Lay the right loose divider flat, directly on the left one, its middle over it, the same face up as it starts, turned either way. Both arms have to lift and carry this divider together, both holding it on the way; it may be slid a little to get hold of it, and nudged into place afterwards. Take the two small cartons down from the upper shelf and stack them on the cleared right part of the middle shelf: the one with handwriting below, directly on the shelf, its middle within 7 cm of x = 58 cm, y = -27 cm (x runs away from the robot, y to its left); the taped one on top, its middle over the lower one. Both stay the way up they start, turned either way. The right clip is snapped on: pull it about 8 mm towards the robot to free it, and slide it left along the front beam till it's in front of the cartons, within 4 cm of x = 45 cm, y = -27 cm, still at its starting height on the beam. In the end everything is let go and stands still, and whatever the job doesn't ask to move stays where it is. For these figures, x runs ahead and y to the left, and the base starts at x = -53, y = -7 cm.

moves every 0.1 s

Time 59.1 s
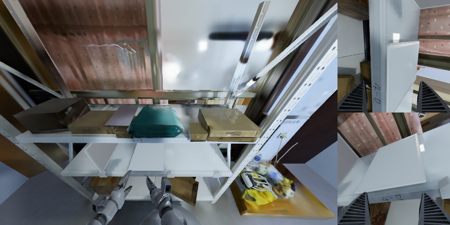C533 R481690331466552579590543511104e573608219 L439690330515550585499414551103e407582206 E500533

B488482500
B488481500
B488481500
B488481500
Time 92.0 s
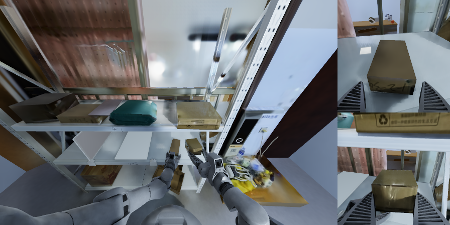C532 R544634347481538591598500521080e590586189 L515703388518550585598501479112e454599280 E500533

hold
hold
hold
hold
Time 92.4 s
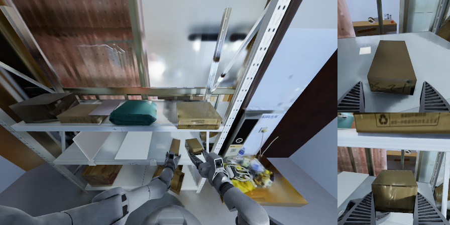C532 R544634347481538591598500521080e590586189 L515703388518550585598501478114e452599280 E500533

L499497495500500500505
L498494490500500500505
L496494487
L496495486
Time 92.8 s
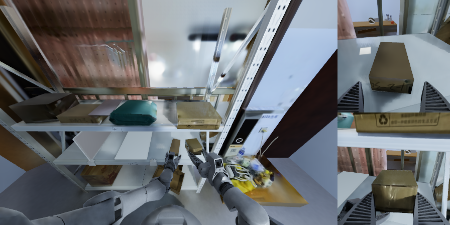C532 R544634347481538591598500521080e590586189 L514700385518550585598500479117e447600277 E500533

L496494486
L496494486
L496494486
L496494485
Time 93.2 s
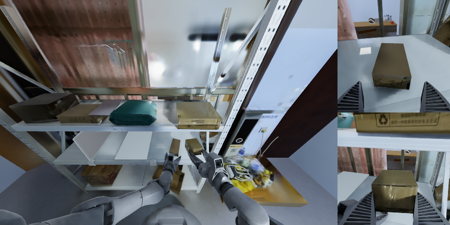C532 R544634347481538591598500521080e590586189 L513697380518550585598500479117e440601274 E500533

L497497490
L498501495
L499501498
hold
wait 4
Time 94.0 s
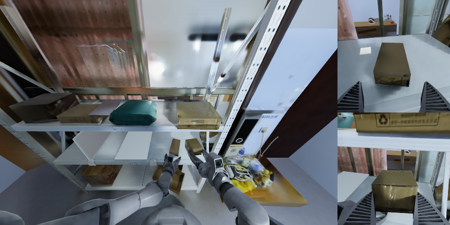C532 R544634347481538591598500521080e590586189 L513696378518550585598501478117e437601272 E500533

hold
L495502499e497500499
L482504497e488499495
L465505493499499500500e475498490
L448504490498498499500e462494485
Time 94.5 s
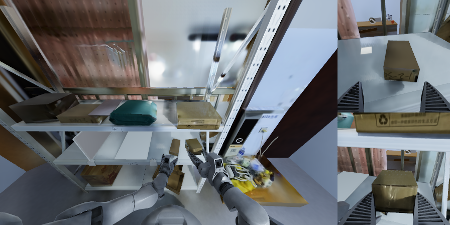C532 R544634347481538591598500521080e590586189 L504697376518551584598501479117e431600269 E500533

L437504486497498499500e453489481
L429499483497499500500e447483478
L429492479e444475476
L433486476497502501500e444468476
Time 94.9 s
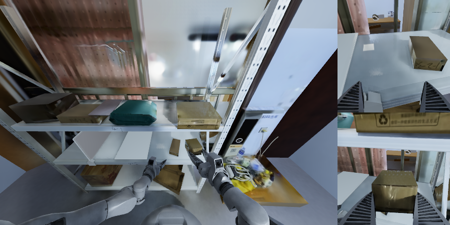C532 R544634347481538591598500521080e590586189 L481696370518553583598500479117e413594262 E500533

L441478476498504501500e447461478
L452475473498505502500e453457482
L463472473498506502500e460455485
L475471476498507501500e468457489
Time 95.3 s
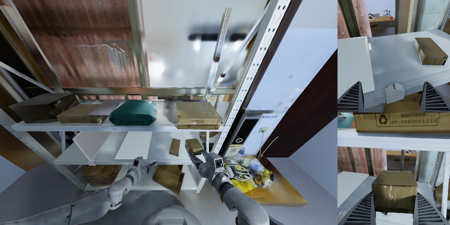C532 R544634347481538591598500521080e590586189 L462683360523555580596501471117e394577254 E500533

L485477477497507501500e476462493
L492484481498505501500e484470497
L495491488498503501500e491482499
L497495496e496492499
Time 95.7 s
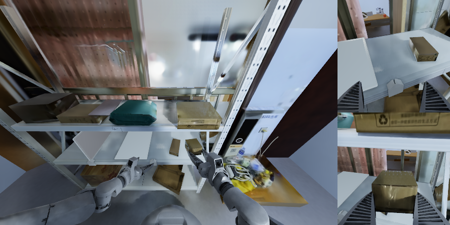C532 R544634347481538591598500521080e590586189 L459677354528557577594502465117e388567253 E500533

L499499499
hold
hold
hold
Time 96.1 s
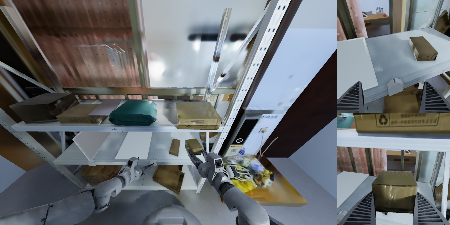C532 R544634347481538591598500521080e590586189 L458677353528558577594502465117e387566252 E500533

hold
hold
hold
R501503502499501500490e499502502
R504510507499503500490e496507506
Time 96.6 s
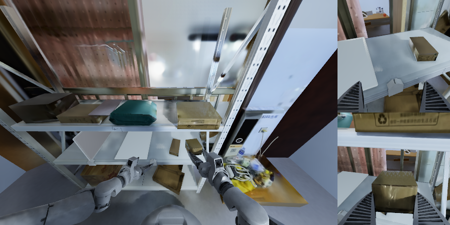C532 R545635347482538591598500520080e589587190 L458677354528558577594502465117e387566252 E500533

R507521513499505501490e491514512
R510531521498507502490e485520518
R509536528498509503490e481525526
R504540533498510503490e478528533
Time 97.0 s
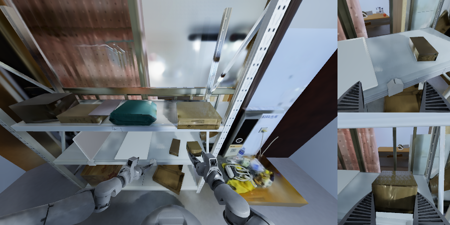C532 R548649355490541591599503510079e583594198 L458677354528558577594502465117e387566252 E500533

R498542538498510503490e475529539
R491542542498509503490e473529546
R483538545498508503490e472526551
R475533547498507503490e471522555
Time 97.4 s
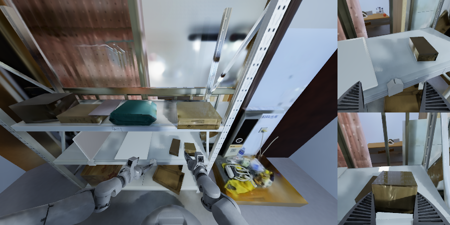C532 R542668369499546589600506498079e573604215 L458677354528558577594502465117e387566252 E500533

R468526549499506502490e470518557
R465519549499504500490e471512558
R464510547500503499490e472507556
R465503545501502498490e474503553
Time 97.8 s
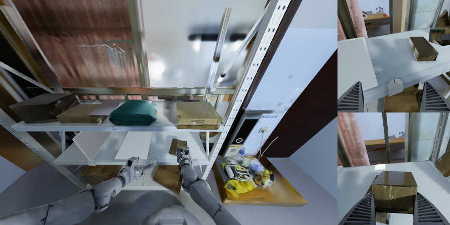C532 R529678385504548588600505492079e562609235 L458677354528558577594502465117e387566252 E500533

R467497541501501497490e477499549
R473493537501501496490e480496542
R478490531502500497490e484495535
R484490524502500498490e488495525
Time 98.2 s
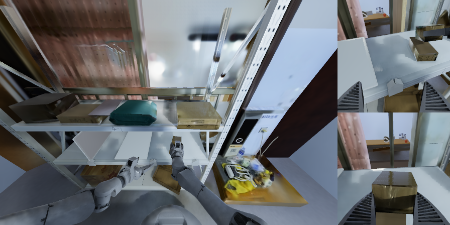C532 R519677397507547588600500492079e555608250 L458677354528558577594502465117e387566252 E500533

R490492515e493497516
R494495507e496498507
R497497503
R499498501
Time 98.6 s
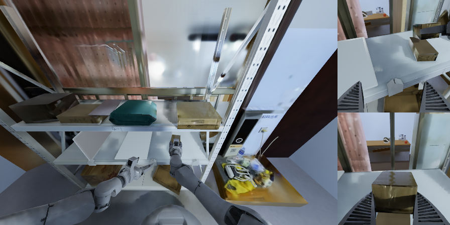C532 R517676400508546588600500491079e553607253 L458677354528558577594502465117e387566252 E500533

R499498501
R499498501
R499498501
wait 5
R500506499
R500512498
R500516497
